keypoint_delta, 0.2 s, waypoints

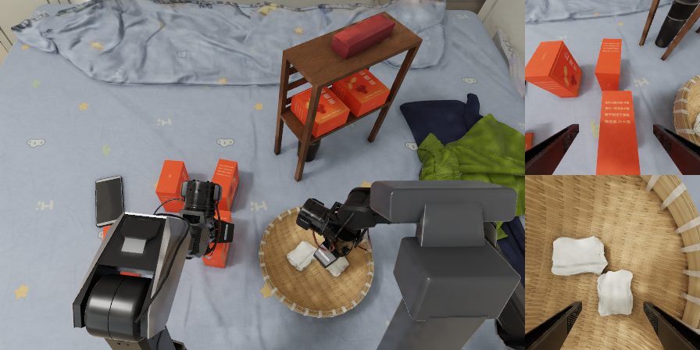R 196 809 280, 7 100 3, 77 -8 63, 67. L -101 738 320, 6 88 47, 99 0 -13, 82. Camera 876, 2 85 53, 100 -2 0

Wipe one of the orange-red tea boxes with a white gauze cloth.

R501508501507500501500501495 L500500500495500501504500500
